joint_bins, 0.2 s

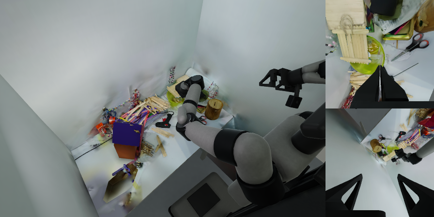R joints -139 130 -106 -141 -16 -44 -73, 200 -244 438, 57 2 -82, 46 82 34, 89. L joints -47 -7 -55 -65 -27 53 -60, 547 -103 145, 20 -15 -97, -98 -5 -20, 1. Camera 23 432 955, 50 -37 -78, -58 -82 1

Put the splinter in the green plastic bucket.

128 128 128 128 128 128 128 253 127 123 129 137 125 124 127 0
